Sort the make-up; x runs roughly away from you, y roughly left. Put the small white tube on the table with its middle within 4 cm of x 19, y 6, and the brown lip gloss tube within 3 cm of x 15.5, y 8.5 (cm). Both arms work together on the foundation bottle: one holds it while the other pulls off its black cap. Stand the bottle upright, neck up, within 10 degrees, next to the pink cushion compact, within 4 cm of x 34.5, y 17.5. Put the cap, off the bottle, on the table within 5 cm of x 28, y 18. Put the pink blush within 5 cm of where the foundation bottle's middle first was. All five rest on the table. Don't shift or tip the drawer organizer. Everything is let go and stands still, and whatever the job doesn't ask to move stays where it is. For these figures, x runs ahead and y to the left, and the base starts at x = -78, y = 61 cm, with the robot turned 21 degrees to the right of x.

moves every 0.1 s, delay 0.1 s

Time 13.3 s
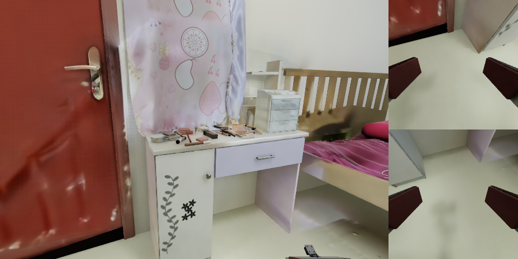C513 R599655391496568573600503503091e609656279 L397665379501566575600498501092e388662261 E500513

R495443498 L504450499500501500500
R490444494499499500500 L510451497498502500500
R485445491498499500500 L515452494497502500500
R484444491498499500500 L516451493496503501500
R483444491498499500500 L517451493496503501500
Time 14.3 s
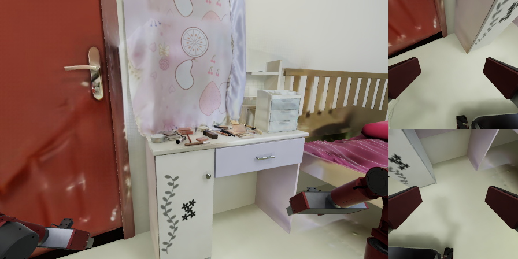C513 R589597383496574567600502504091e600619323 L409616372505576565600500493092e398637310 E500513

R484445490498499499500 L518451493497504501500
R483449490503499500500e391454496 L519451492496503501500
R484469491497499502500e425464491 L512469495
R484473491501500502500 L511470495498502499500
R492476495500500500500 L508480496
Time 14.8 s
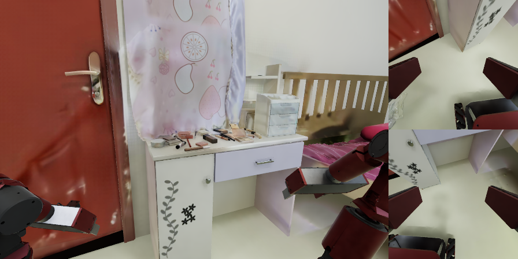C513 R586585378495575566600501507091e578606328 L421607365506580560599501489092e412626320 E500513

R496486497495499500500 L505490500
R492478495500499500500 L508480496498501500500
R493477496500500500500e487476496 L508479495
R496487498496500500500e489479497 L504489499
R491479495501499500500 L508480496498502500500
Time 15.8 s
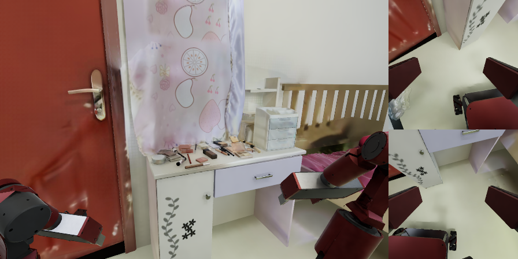C513 R581580377496578563600501506091e573600329 L427605368508583555599501483092e416622324 E500513

R493478496502499500500e484480494 L508479495497501500500
R492478495500500500500 L508480496
R495488497496499500500 L505489500
R492479495502499500500 L507480496498501500500
R493478495500500500500 L508480496
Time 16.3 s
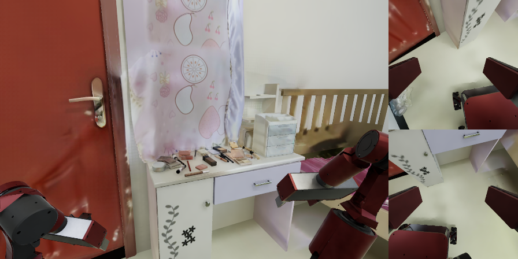C514 R580586372496579561600501506091e569604325 L430613363509585552598501482092e418628319 E500513

R496487497496500500500 L505489499
R492478496501499500500 L508479495498502500500
R492478495500499500500 L508480496e501477500
R496487497496499500500e492480496 L505490499
R492478496502500500500 L508479495498501500500
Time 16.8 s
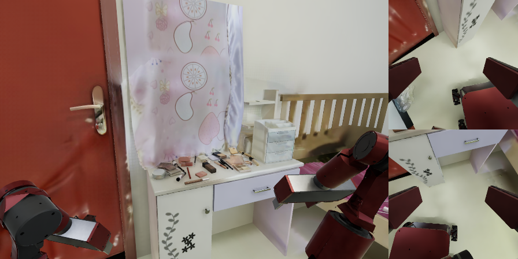C513 R572583371495580559600500508091e562600324 L428611360509586550598501480092e415624318 E500513

R492478495500500500500 L508480496
R496488497496499500500 L504490499
R492479495502500500500 L508479495498502500500
R492478495500499500500 L508479496
R496487498496499500500e491479496 L505490500
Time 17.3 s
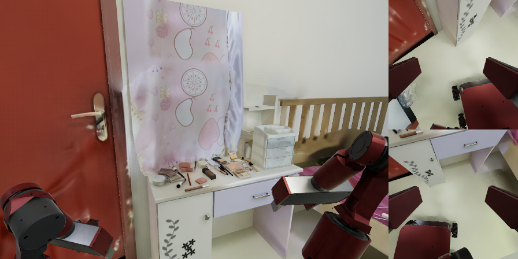C512 R568580368496581559600500507091e558597322 L430609359510588547597502477092e415622318 E500513

R493479496501500500500e485479493 L508480496498501500500
R492478495500499501500 L508480495
R496486497496499501500 L505489499
R492478495502500500500 L508479496498501500500e503476503
R492478495500500500500 L508480496e500476501
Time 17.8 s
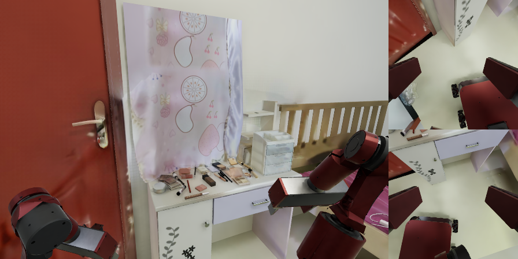C513 R571587368495582557600500508091e560602322 L438618358509589545597502477092e422630316 E500513

R496488497496499500500 L504490499
R493479495501499500500 L507479495497501500500
R493478495500499500500e490477494 L508479496
R496486497496499500500e491479495 L506489499
R491478495502500500500 L508480495498502500500
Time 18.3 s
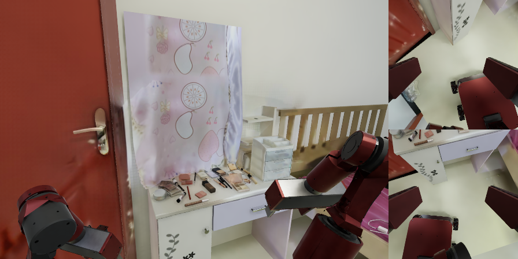C513 R566584365495584555600500509091e554598319 L438616355510590542597501475092e421625315 E500513

R492478495500500500500 L508480496
R496487498496499500500 L505489499
R493479496502500500500 L508479495498501500500e502477503
R493478495500500500500 L508480496e499477501
R496487497496499500500e493480496 L504490500
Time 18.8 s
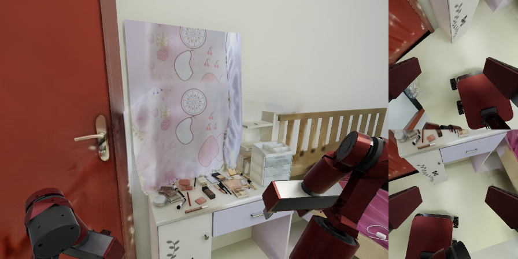C514 R567589364496584554600500508091e556603319 L445622355510591539596501472092e425631316 E500513

R492479495501499500500 L507479495498501500500
R492478495500499500500 L508479495
R497487497496499500500 L505489499
R493479495502500500500 L508479496498501500500
R492478495500500500500 L508480496e499477501
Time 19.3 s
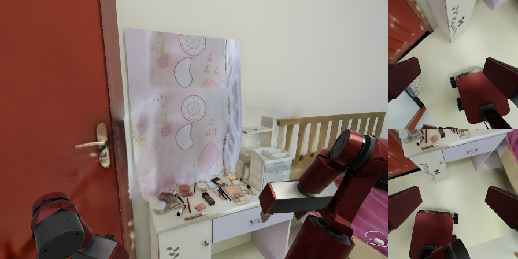C514 R559583359496585552600499508091e546596314 L441619351510593537595501470092e418626312 E500513

R496487498496499500500e492479495 L505490499e490487498
R492479496502500500500 L507479495498502500500
R492478495500500501500 L508479496
R496487497496499501500 L505489499
R496484497497499500500 L505489497499501500500
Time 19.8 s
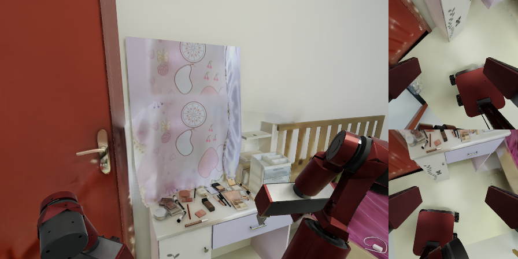C513 R559590365495586550600500510091e546602320 L448626357511593534595501469092e423632319 E500513

R493478495 L509480496498501500500
R495483496 L506485498e495481501
R498493498 L503494499e491492502
R499499499e493496495
Re493498495
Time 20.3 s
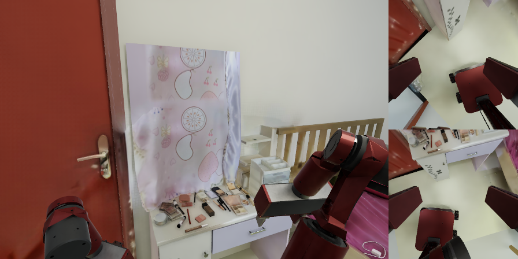C513 R556594355495587549599499511091e544605311 L447632346510594532595501469092e419636309 E500513

R497500499
hold
hold
hold
E500683
E500683
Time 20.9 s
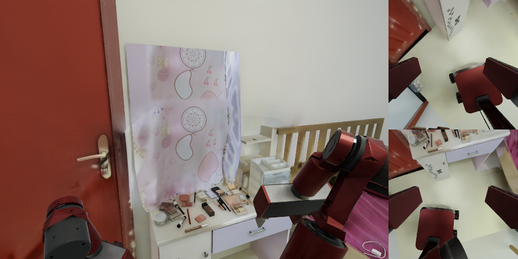C513 R555594355495587548599500511091e543605310 L447632346510594532595501469092e419636309 E500513

E500641
E500570
E500518
hold
hold
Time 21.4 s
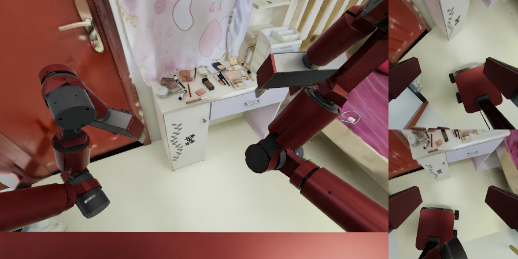C549 R552579355495587548599500511091e540590310 L444618346510594532595501469092e416622309 E500550

B504497502
B508494504
B512492505
B515489506
B516489507
B516488507
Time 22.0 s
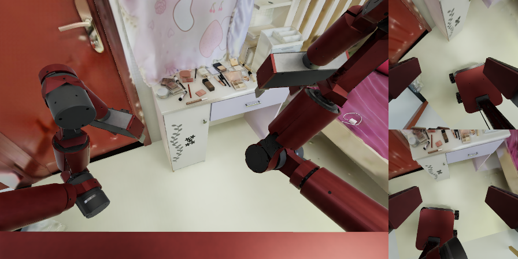C550 R559584352495587548599500511091e546595307 L451623343510594532595501469092e423627306 E500550

B516488507
B516488507
B516488507
B516488507
B516488507
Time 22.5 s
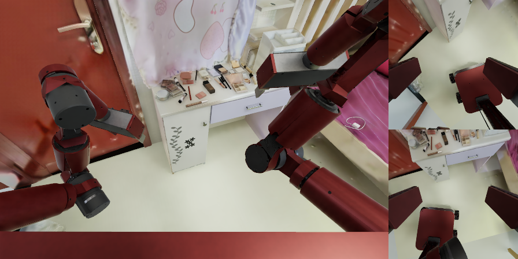C550 R555582352495587548599500510091e542593307 L447620344510594532595501468092e418624307 E500550

B516489507
B516489507
B516489507
B516488507
B516488507
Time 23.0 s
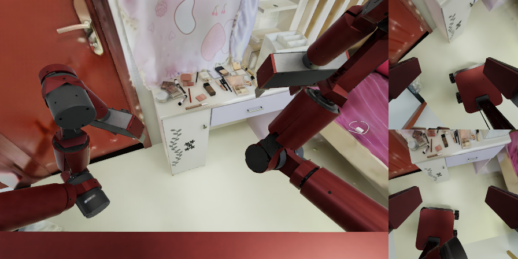C550 R555581353495587548599500510091e541591308 L446619345510594532595501468092e418623308 E500550

B516488507
B516488507
B516488508
B516488508
B516488507
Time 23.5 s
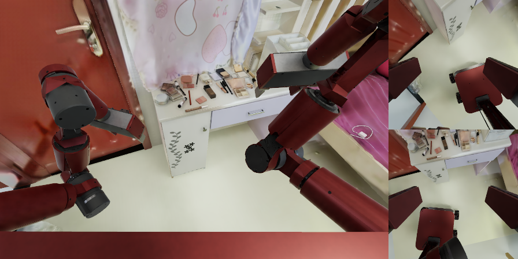C550 R558582356495587548599500510091e545593311 L450621348510594532595501468092e421625311 E500550

B516488507
B516489507
B516489507
B516489507
B516488507
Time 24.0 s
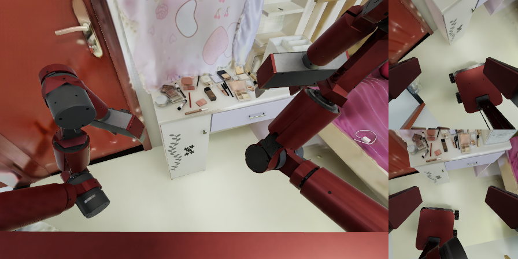C550 R554587351495587548599500510091e541597306 L446625343510594532595501468092e417629306 E500550

B516488507
B516488508
B516488507
B516488507
B515488507
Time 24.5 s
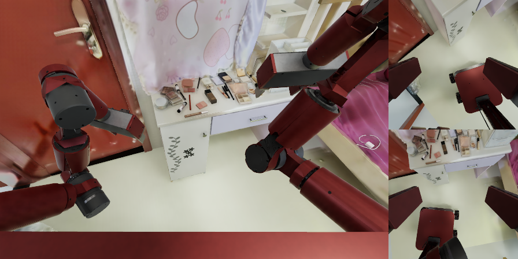C550 R555584358495587548599500510091e541595313 L447623350510594532595501468092e418627313 E500550

B515488507
B516488507
B516489508
B516489508
B516489507
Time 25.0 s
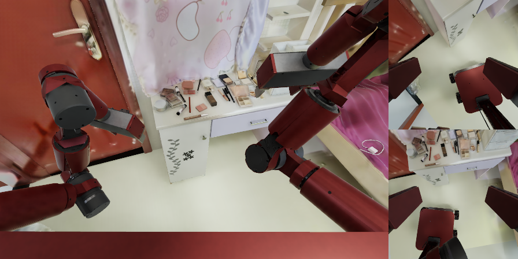C550 R552582354495587548599500511091e539593309 L444620345510594532595501469092e416625308 E500550

B516488507
B516488507
B516488507
B516488507
B516488507
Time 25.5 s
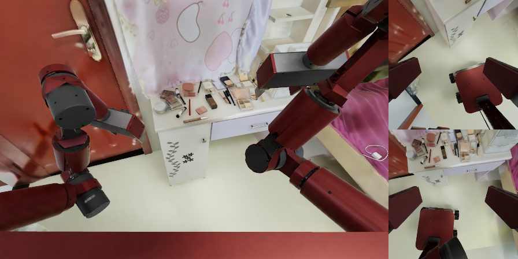C550 R559582352495587548600500510091e546593307 L451620344510594532595501468092e422624307 E500550

B516488507
B516488507
B516488508
B516488508
B515488507
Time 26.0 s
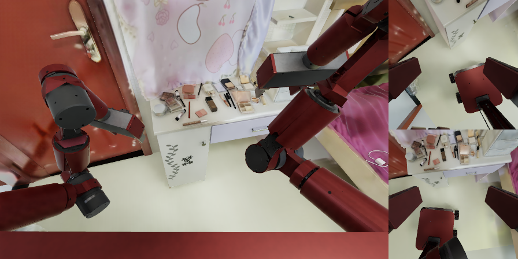C550 R553584352495587548599500511091e540594307 L445622344510594532595501468092e417626307 E500550

B515488507
B515489507
B516489507
B516489507
B516488507
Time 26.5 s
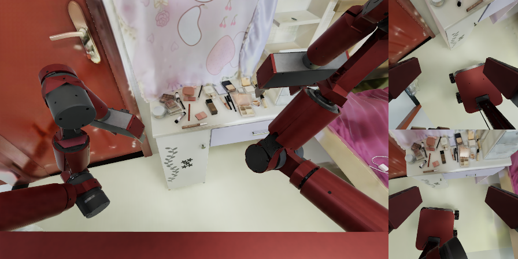C550 R556579355495587548599500511091e543589310 L448617347510594532595501469092e420621310 E500550

B516488507
B516488507
B516488508
B516488508
B516488507
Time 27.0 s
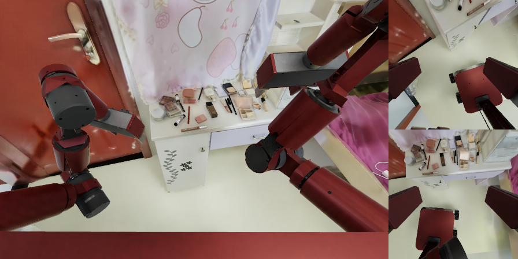C550 R556581353495587548599500512091e543592308 L448620344510594532595501469092e420624307 E500550

B516488507
B516488507
B516488507
B516488507
B515488507
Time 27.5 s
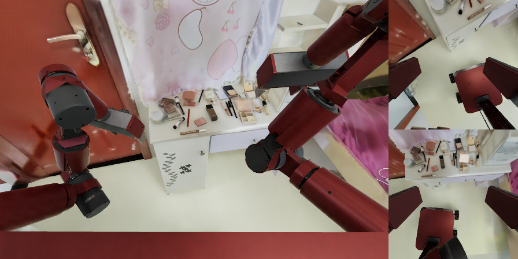C550 R555586352495587548599500512091e543597306 L447624342510594532595501469092e419628305 E500550

B515489507
B515489507
B516489508
B516488507
B516488507
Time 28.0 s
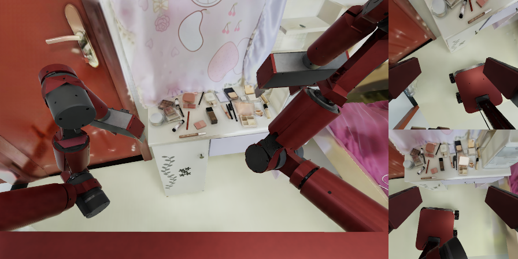C549 R557581356495587548599500510091e543592311 L448619348510594532595501468092e420624311 E500550

B516488507
B516488507
B516488507
B516488508
B516488508
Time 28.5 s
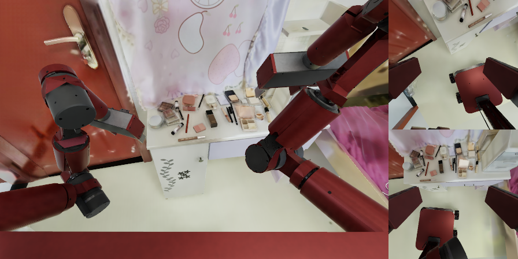C550 R556582355495587548600500510091e542592310 L448620347510594532595501468092e419624310 E500550

B516488507
B516488507
B515488507
B515488507
B515488507
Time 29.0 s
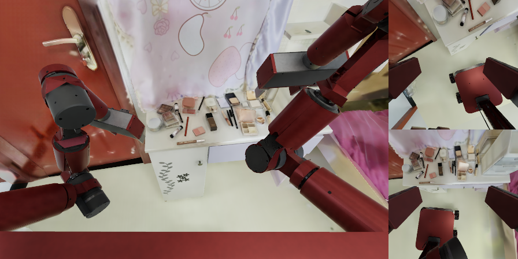C550 R559580353495587548599500510091e546590308 L451618345510594532595501468092e422622308 E500550

B516488507
B516488507
B516489507
B516489507
B516489508
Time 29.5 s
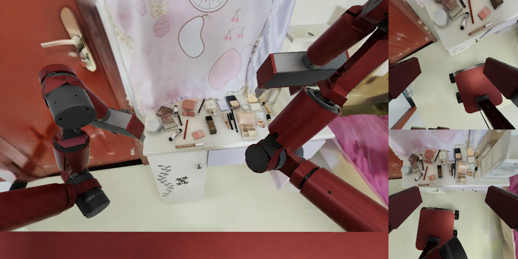C550 R556581353495587548599500511091e543591308 L448619344510594532595501469092e420623307 E500550

B516488508
B516488507
B515488507
B515488507
B515488507
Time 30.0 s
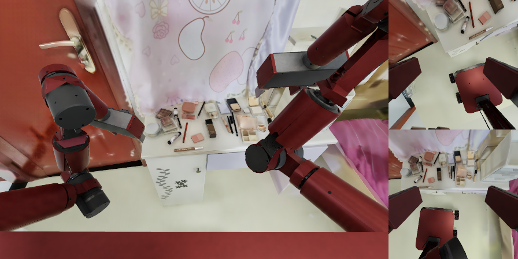C550 R557582354494587548599500512091e544592309 L449620344510594532595501470092e421624307 E500550

B516488507
B516488507
B516488507
B516488507
B516488508
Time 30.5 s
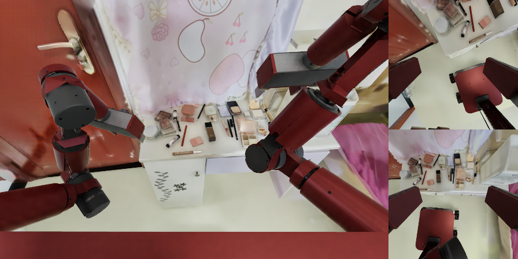C550 R557583353495587548599500511091e544593307 L449621343510594532595501469092e420625306 E500550

B516488508
B516488507
B515488507
B515488507
B515489507
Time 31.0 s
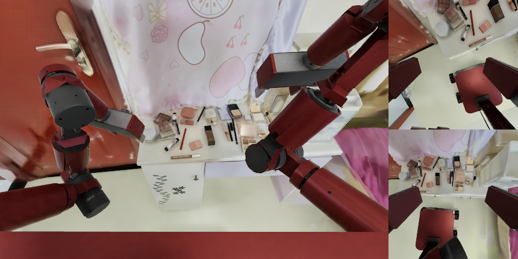C549 R556582356495587548599500511091e543592311 L448620347510594532595501469092e419624310 E500550

B515489507
B516489507
B516488507
B516488508
B516488508
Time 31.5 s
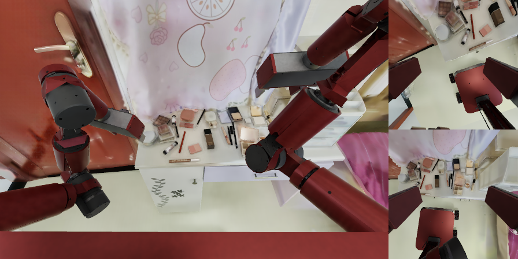C550 R557580352496587548600500510091e543591307 L449619344510594532595501468092e420623308 E500550

B516488507
B515488507
B515488507
B515488507
B516488507
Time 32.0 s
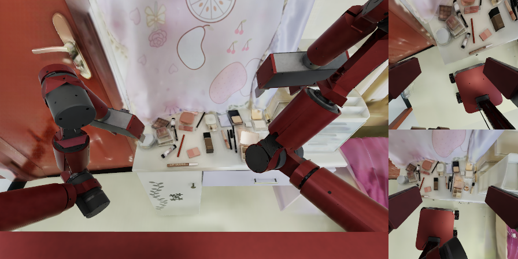C550 R558583353496587548600500509091e544593308 L449621346511594532594501467092e420625310 E500550

B516488507
B516488507
B516488508
B515488508
B515488507
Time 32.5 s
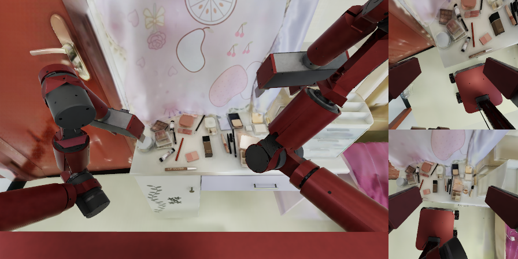C549 R555583354495587548600500510091e542593309 L447621346510594532595501468092e418625309 E500550

B515488507
B516488507
B516489507
B516489507
B516488507
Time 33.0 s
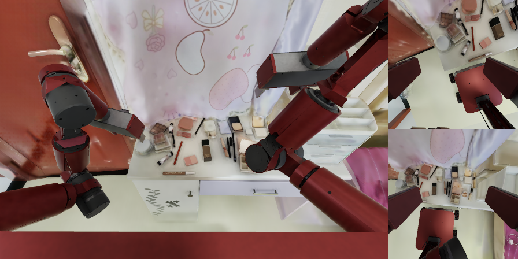C550 R557581354495587548599500511091e544592309 L449620345510594532595501469092e420624308 E500550

B515488507
B515488507
B515488507
B515488508
B516488508
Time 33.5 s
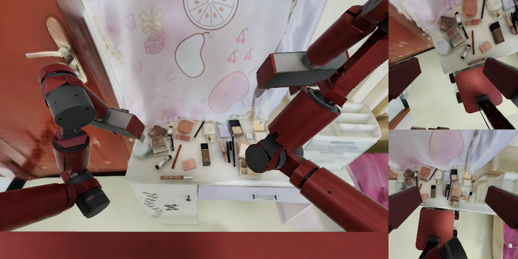C549 R555581353495587548599500510091e541591308 L446619345510594532595501468092e418623308 E500550

B516488507
B516488507
B516488507
B515488507
B515488507
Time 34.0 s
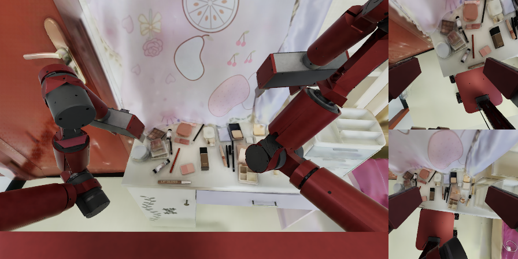C550 R557580353495587548599500510091e543591308 L448619345510594532595501468092e420623308 E500550

B515488507
B516489507
B516489507
B516488508
B516488508
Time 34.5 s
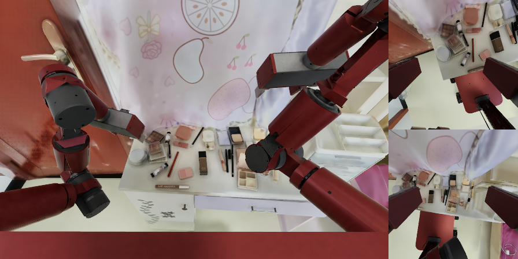C550 R557584353496587548600500509091e543595308 L449622346511594532594501467092e420626309 E500550

B515488507
B515488507
B515488507
B515488507
B516488507
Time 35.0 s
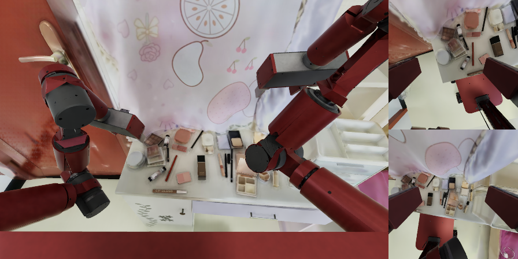C550 R559581355495587548600500510091e546591309 L451619347510594532595501468092e422623310 E500550

B512491506
B508494504
B504497502
hold
hold
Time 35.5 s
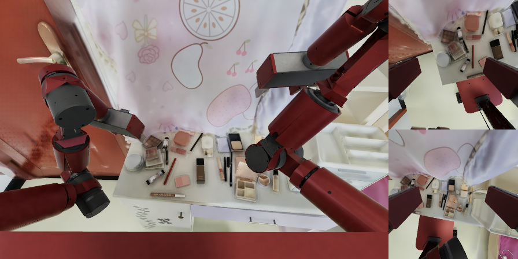C550 R557580354495587548599500511091e544591309 L449618345510594532595501469092e420623308 E500550

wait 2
R499501501499500500500e501500501
R495503505498499499500e501501501
R490506511497498498500e501502500
R483510515496497497500e502504500
R477515517495497496500e503506500
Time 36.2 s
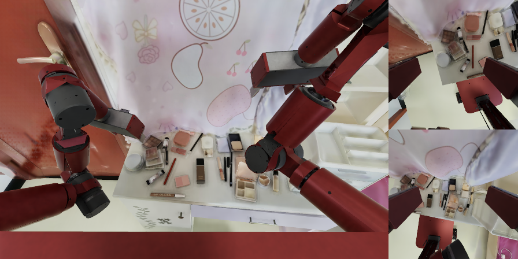C550 R553582357496589545599499513091e544592308 L449618345510594532595501469092e420623308 E500550

R472521519493496496500e504507500
R468528518491496496500e504507500
R464535516490496497500e504508499
R461544512488496498500e505509499
R461552507486498498500e505510499
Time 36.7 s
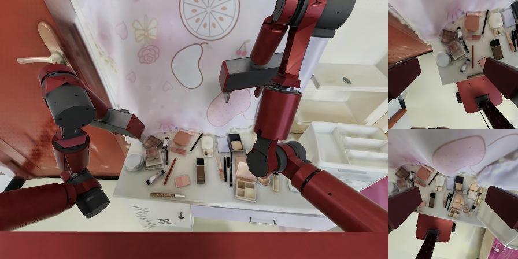C550 R536597366499595531598495519091e546595308 L449618345510594532595501469092e420623308 E500550

R462557500485499499500e505510499
R464561492483500500500e505510499
R467564485482502500500e505509499
R472563479482504499500e505509499
R477560474482506499500e505509499
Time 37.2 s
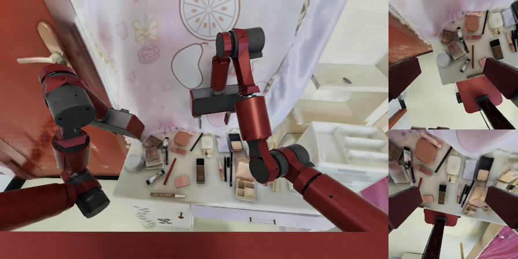C550 R517628362500600501598500518091e549601307 L449618345510594532595501469092e420623308 E500550

R482556471482507499500e505508499
R486549471483507499500e504507499
R490541473486507498500e504506499
R493532476489507498500e503505499
R496523482491505499500e502504499
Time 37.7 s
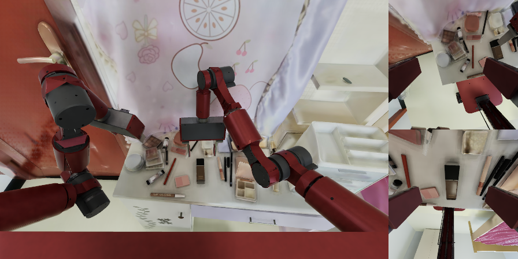C550 R509654348501596472600500504091e551604307 L449618345510594532595501469092e420623308 E500550

R498513489495503499500e501501500
R500504496e501500500
hold
hold
hold
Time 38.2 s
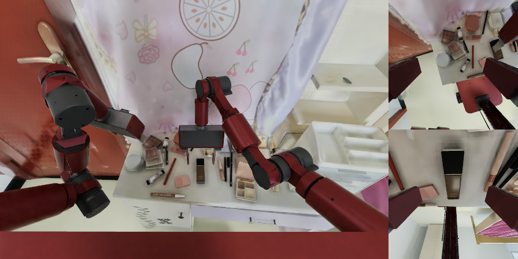C550 R508659344501594466600499501091e552606307 L449618345510594532595501469092e420623308 E500550

hold
R499506498499500501460
R499511496499499501460
R500511495500499500476
R500511495500500500488
R500512495500500500495
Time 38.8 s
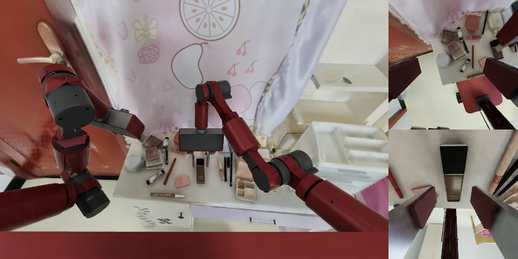C550 R508663342501594465600500501047e552608305 L449618345510594532595501469092e420623308 E500550

R500513495
R500511496
R500510496
R500512495
R500513495
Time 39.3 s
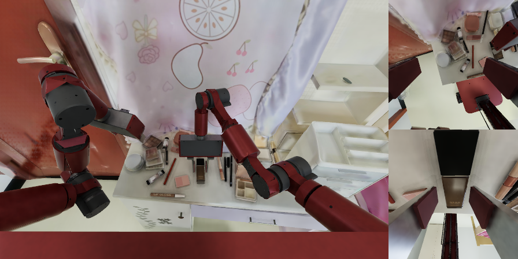C550 R508669340500594465600500501044e552612303 L449618345510594532595501469092e420623308 E500550

R500510496
R500508497
R500508497e496503493
R500504498500500500460e495501495
R500501499499500500460
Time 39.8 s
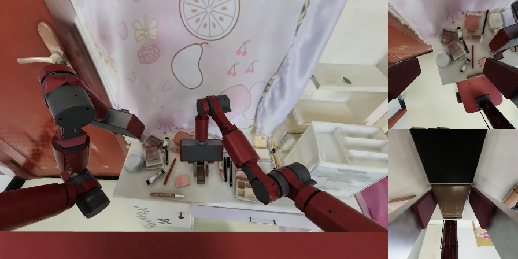C550 R509675339501594466600500501039e552614300 L449618345510594532595501469092e420623308 E500550

R500500500500500500468
R500500500500500500468
R500500499500500500468
R500488501502500500490
R500476502503500500490
R500474508511500500490
